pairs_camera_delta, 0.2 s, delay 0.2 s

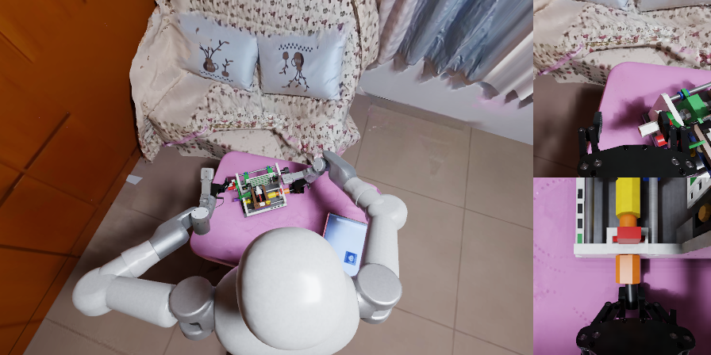R 128 61 1307, -47 46 76, -27 -89 37, 14. L -211 14 1122, 6 -54 84, 100 6 -3, 69. Camera 1262, -2 -37 -93

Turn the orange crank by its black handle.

R: position x=-5 y=-16 z=-4 rotation rx=+0.1 ry=-0.1 rz=+0.0 grip=-14 | L: position x=+0 y=+0 z=+0 grip=+1
